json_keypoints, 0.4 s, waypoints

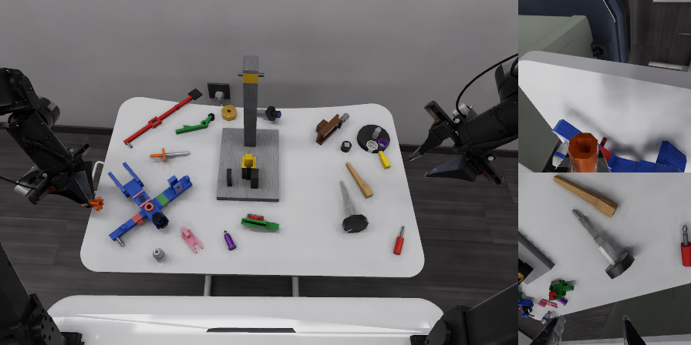R 306 -309 187, 1 44 -90, -66 -67 -34, 38. L 278 334 61, -41 -35 -84, 91 -16 -38, 16. Camera 0 -1 700, 48 -2 -88, 1 -100 3
{"right": {"points": [304.3, -361.4, 294.8, 324.8, -289.2, 196.8, 286.9, -328.1, 177.2]}, "left": {"points": [327.3, 375.2, 162.6, 294.1, 330.8, 54.7, 261.7, 336.5, 68.2]}}

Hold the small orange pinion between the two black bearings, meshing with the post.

{"right": {"points": [304.4, -361.6, 294.7, 325.1, -289.0, 196.9, 286.6, -328.7, 177.0]}, "left": {"points": [317.8, 384.1, 142.0, 288.1, 332.8, 37.2, 269.6, 331.8, 44.8]}}
